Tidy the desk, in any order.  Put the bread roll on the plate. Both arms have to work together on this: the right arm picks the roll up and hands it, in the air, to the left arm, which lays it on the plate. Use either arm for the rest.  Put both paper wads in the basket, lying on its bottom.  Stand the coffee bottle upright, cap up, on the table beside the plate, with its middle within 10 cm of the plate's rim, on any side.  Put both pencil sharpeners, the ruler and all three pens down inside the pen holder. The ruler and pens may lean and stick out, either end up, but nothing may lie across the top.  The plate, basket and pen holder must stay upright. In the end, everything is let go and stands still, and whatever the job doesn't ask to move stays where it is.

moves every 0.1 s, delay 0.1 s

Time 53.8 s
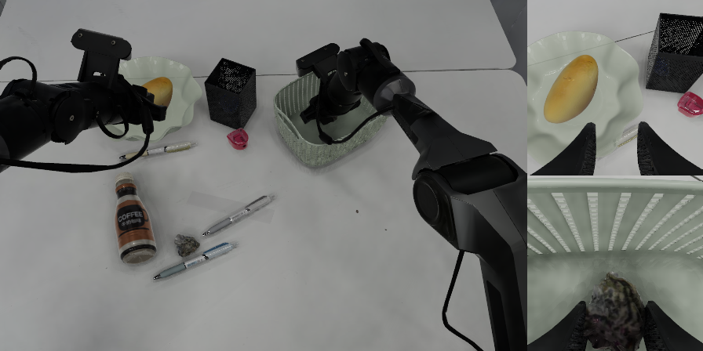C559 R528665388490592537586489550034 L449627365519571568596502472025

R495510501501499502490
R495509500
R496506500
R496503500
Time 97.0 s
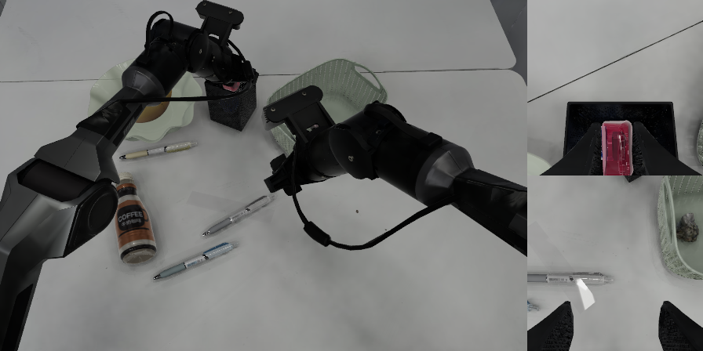C559 R508635338473587540584500555054 L482646397525580555591500459018

L501510502
L501510501
L502509502
L502509502500500500490
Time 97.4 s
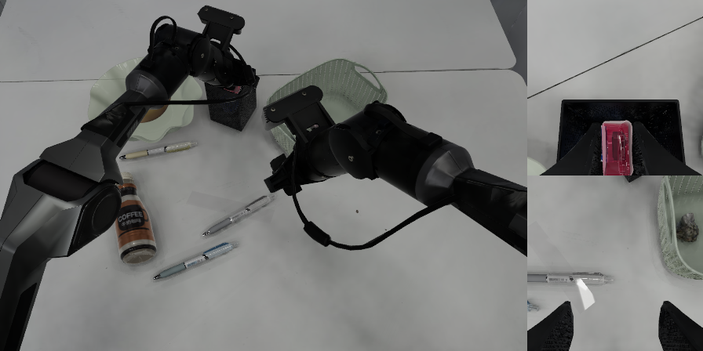C559 R508635338473587540584500555054 L482649397524581554591500459018

L502510502
L501507502
L501503501
hold
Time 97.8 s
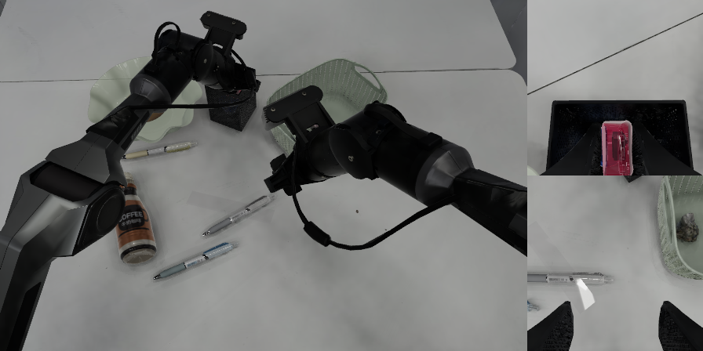C559 R508635338473587540584500555054 L482652397524581553591500458018

hold
hold
L500500501500500500514
hold
hold
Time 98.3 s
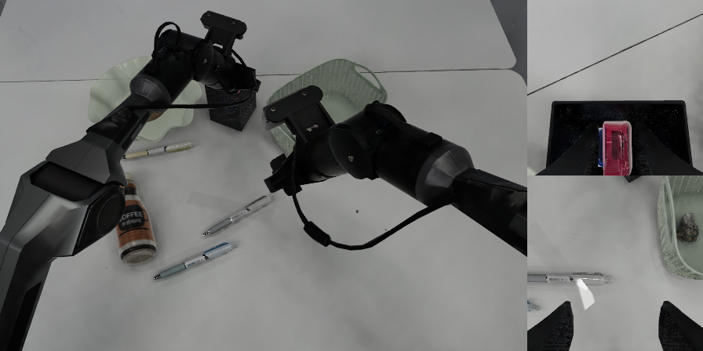C559 R508635338473587540584500555054 L483651397524581554591500458025

L499503499499500500492
L499503499499500500492
L500503499499500500495
L499502499
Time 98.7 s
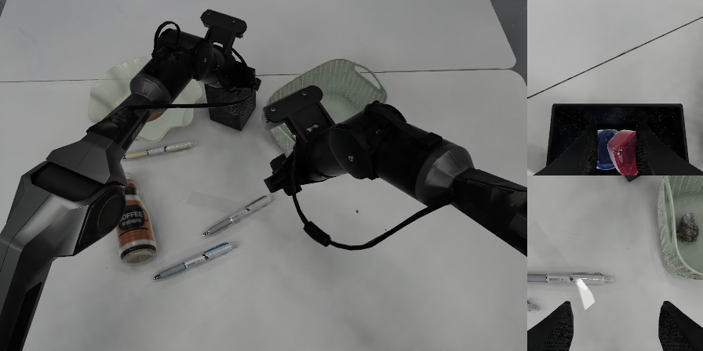C559 R508635338473587540584500555054 L483651398525580554591500458023

hold
hold
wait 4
L498488496
L496477492
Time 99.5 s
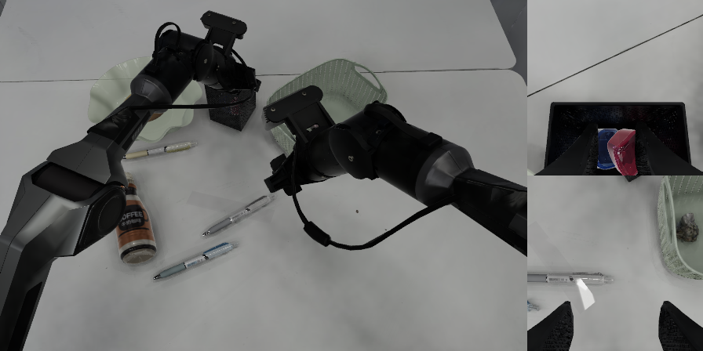C559 R508635338473587540584500555054 L483652397524581554591500458022

L495469487498498499500
L494462485498497497500
L494470481494491494500
L494481477491486491500
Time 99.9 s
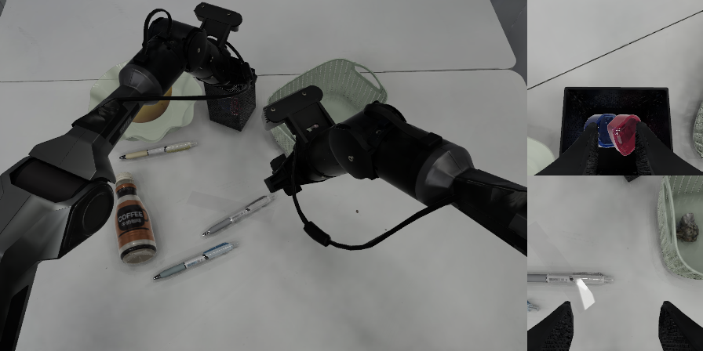C559 R508635338473587540584500555054 L481644393524582551592498460022

L494491475488483490500
L495495475488482490500
L495495475488482490500
L496495475488481490500
